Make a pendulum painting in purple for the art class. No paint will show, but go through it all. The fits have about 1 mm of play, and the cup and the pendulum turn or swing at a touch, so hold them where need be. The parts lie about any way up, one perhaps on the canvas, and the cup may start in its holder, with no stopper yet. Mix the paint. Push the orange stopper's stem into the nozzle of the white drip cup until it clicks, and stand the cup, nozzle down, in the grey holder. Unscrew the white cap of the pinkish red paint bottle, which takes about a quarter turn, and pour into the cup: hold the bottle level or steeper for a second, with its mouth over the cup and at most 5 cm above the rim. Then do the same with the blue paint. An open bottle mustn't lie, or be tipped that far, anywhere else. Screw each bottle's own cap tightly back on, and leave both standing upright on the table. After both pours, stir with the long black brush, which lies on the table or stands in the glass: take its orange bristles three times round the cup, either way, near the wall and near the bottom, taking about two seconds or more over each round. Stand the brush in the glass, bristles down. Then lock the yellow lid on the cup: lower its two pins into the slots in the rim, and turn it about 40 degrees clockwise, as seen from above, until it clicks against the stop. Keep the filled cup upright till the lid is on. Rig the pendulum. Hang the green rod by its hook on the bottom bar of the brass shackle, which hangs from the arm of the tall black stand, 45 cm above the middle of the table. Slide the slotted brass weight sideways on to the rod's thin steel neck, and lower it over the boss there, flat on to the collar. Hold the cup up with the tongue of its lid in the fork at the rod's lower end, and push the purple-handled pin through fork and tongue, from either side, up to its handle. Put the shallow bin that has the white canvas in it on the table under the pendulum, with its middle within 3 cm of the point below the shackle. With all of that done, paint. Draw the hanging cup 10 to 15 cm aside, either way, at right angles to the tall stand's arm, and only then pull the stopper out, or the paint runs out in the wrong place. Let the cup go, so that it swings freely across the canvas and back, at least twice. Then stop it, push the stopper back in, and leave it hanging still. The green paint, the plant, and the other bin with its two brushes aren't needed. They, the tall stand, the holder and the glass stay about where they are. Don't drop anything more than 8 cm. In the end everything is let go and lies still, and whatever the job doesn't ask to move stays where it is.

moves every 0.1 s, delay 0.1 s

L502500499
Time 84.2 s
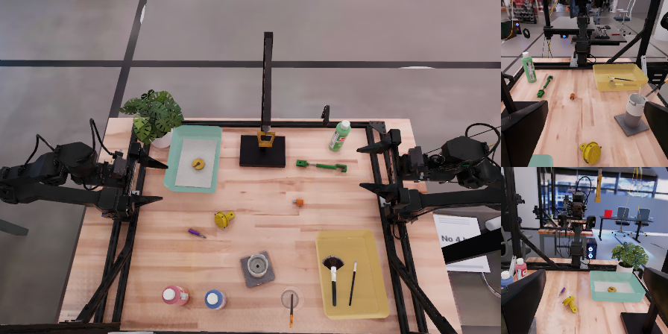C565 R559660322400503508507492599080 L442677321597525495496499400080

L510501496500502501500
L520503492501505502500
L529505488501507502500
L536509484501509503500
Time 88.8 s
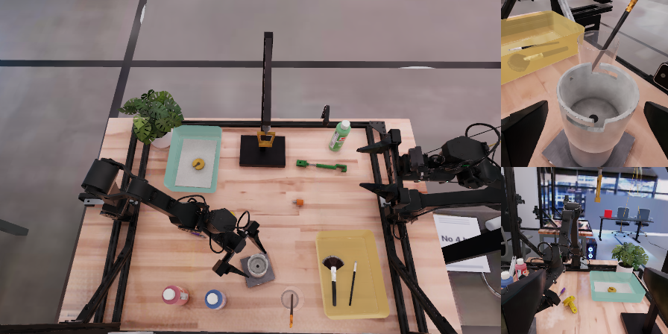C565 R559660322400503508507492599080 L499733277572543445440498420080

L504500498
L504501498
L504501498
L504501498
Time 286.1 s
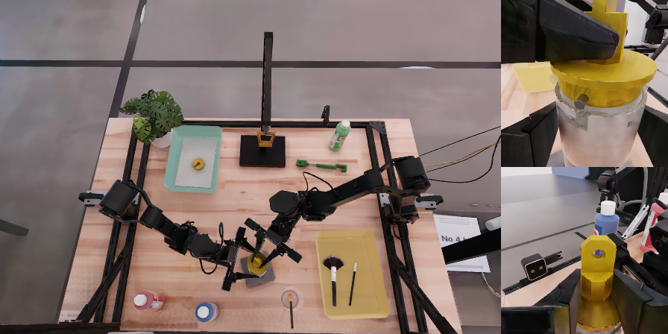C565 R498718275440526424421499562022 L502733276595517475475498403058

R500506500
R501506500
R500506500
R501504500
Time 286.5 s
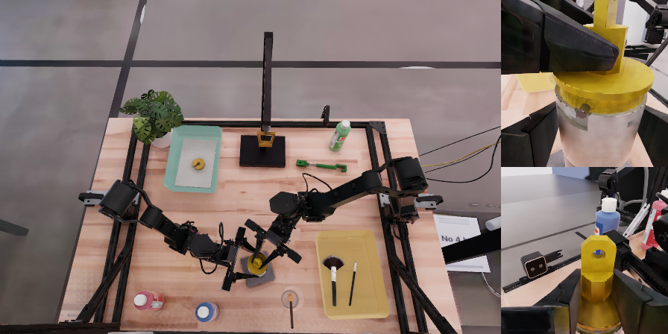C565 R498719275440525424421498561022 L502733276595517475475498403058

R500505500
R500507500
R500507500
R500505500
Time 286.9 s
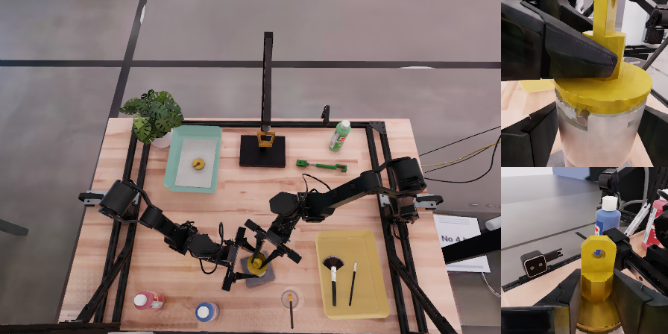C565 R498721275440525424421498561022 L502733276595517475475498403058

R501504500500501499490
R500503501
R500502501500502500490
hold
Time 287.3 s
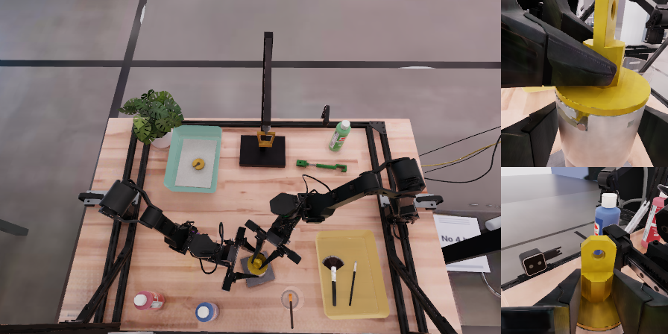C565 R498721275439525425422498562022 L502733276595517475475498403058

R501502499500502500490
hold
R500500501500502500490
hold
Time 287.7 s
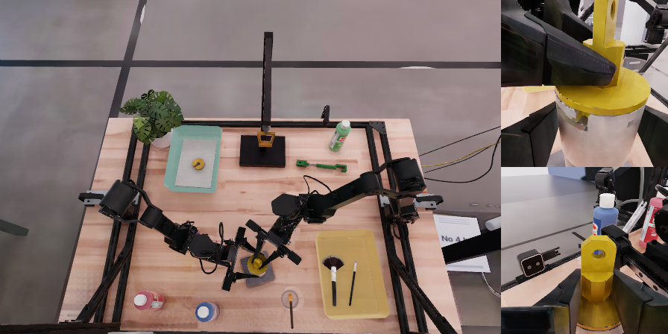C565 R498721275438525426423498564022 L502733276595517475475498403058

hold
hold
hold
hold
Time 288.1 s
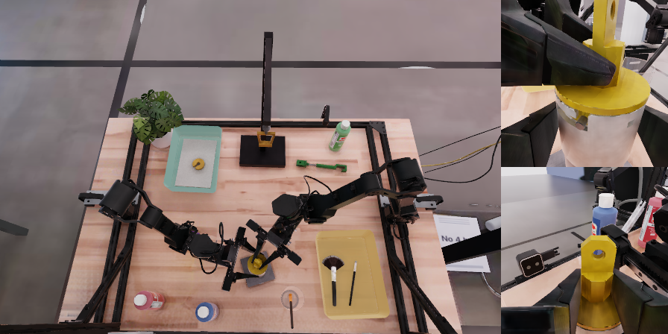C565 R498721275437525426423498564022 L502733277595517475475498403058

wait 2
R500501500500506499490
R499500501499512499490
R499500500499514500490
R499500501499514500490
R499500501500514500490
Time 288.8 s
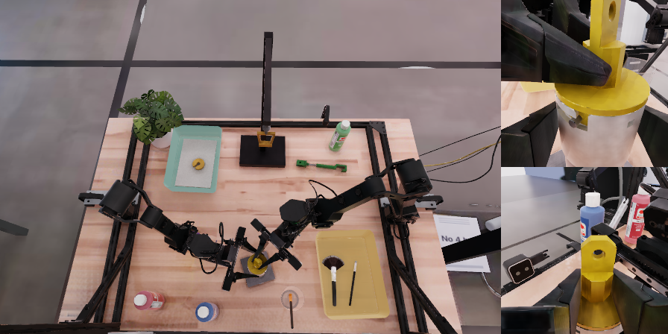C565 R498722276426525438436499577022 L502733277595517475475498403058

R499500501500513500490
R499500501500513500490
R499501501499514499490
R500500501499514500490
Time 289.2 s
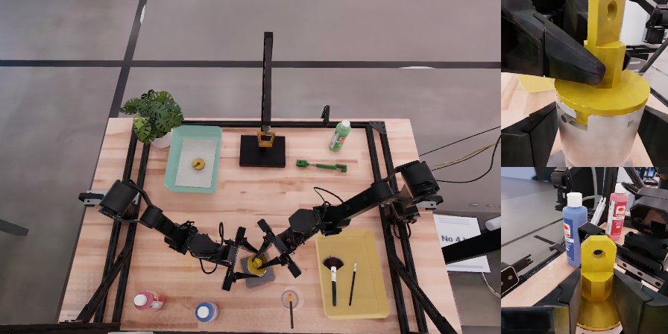C565 R497722276416526453451499587022 L502733277595517475475498403058

R500501501500514500490
R500501502500513500490
R499500502500513499490
R500500502500514499490
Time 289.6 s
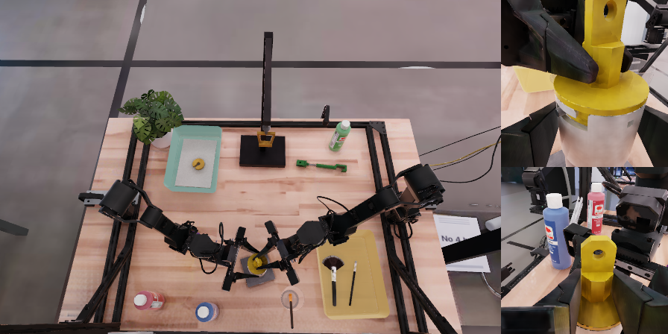C565 R497721277408526469468498595022 L502733277595517475475499403058

R500501502499514500490
R500501501499514500490
R499500502500514500490
R500501501500508499490
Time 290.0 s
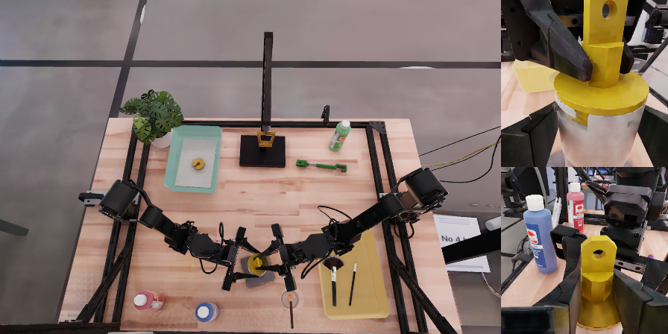C565 R497721277404526488487498599022 L502733276595517474474498403058

hold
hold
hold
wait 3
R499500500500500500528 L500500500500500500523
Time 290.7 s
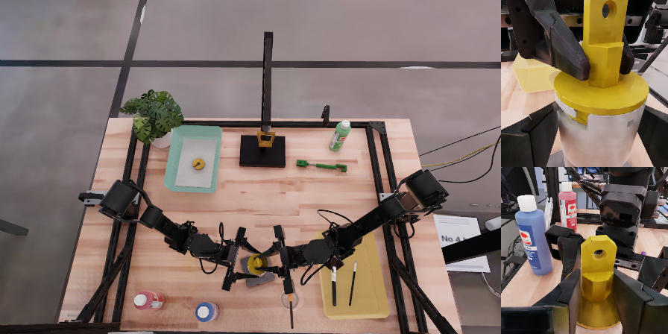C565 R497722277404526490489498599022 L502733276595517474474498403058

R500501500500500500528 L500500500500500500523
R500499500500500501521 L500500500500500500517
R501499498
hold
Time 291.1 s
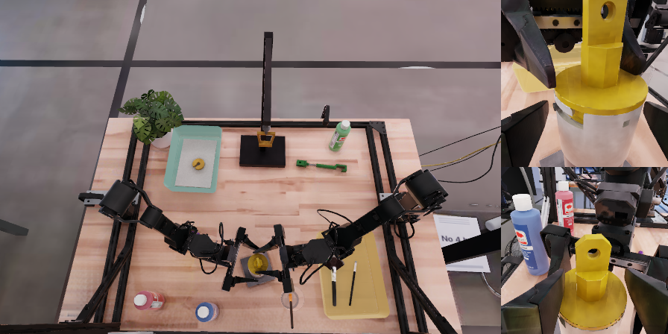C565 R497722278404526491490498599049 L502733276595517474474498403079

hold
hold
R505498500 L495499502
R510497501 L490499503
R512497502 L487499503
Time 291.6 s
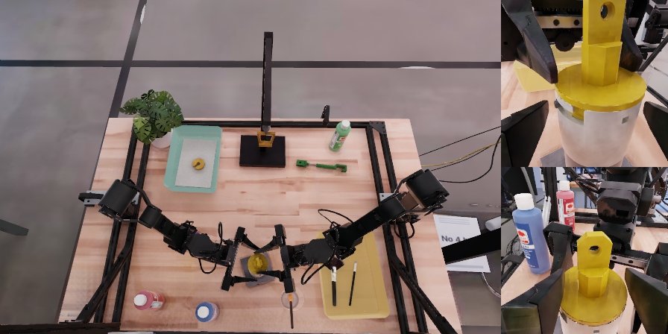C565 R499722278404526490489498599049 L500733277595517474474498403079

R511496502 L489498503
R510496502 L490499502
R509496501 L491498502
R507497501 L493498502
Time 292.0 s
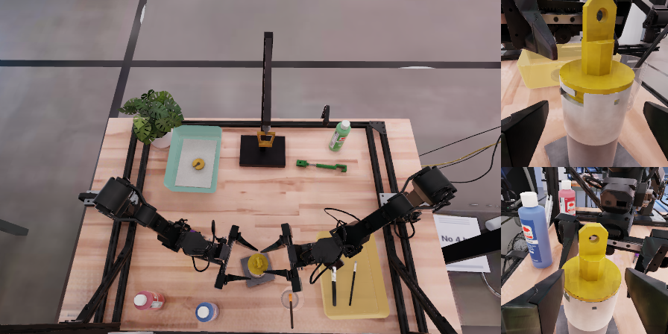C565 R503721278404526490489497599049 L496732278595517474474499403079

R506497501 L494499502
R505496501 L494499502
R505497501 L494499502
R506498501 L494499502
